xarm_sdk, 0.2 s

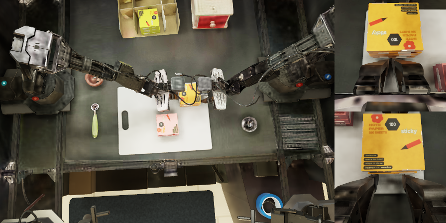R -56 -140 25, 1 54 -84, 100 1 2, 39. L -49 -38 20, 0 -62 -78, -100 -1 1, 4. Camera -312 13 1002, 20 -1 -98, -5 -100 0
right.set_servo_cartesian([-56.2, -139.5, 25.4, 178.8, -32.7, 91.2])
right.set_gripper_position(576)
left.set_servo_cartesian([-49.2, -38.1, 19.9, 179.6, -38.4, -88.9])
left.set_gripper_position(56)

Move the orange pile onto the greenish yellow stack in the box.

right.set_servo_cartesian([-59.3, -144.0, 20.6, 179.2, -31.8, 91.0])
right.set_gripper_position(589)
left.set_servo_cartesian([-47.4, -37.0, 18.0, 180.0, -38.0, -89.2])
left.set_gripper_position(48)
